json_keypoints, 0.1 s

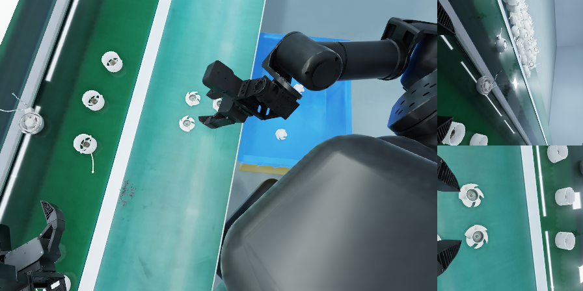R 360 -132 76, 56 30 -77, 44 -90 -3, 61. L 472 339 131, 93 -25 -28, -26 -96 -1, 94. Camera 159 31 766, 15 -16 -98, -72 -70 0
{"right": {"points": [291.7, -167.4, 168.7, 341.6, -95.0, 77.4, 377.4, -168.0, 75.4]}, "left": {"points": [360.8, 369.5, 165.1, 456.8, 284.2, 130.6, 487.1, 394.5, 131.6]}}

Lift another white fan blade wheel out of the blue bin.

{"right": {"points": [264.1, -220.0, 161.7, 313.2, -152.3, 66.4, 344.0, -228.3, 63.6]}}
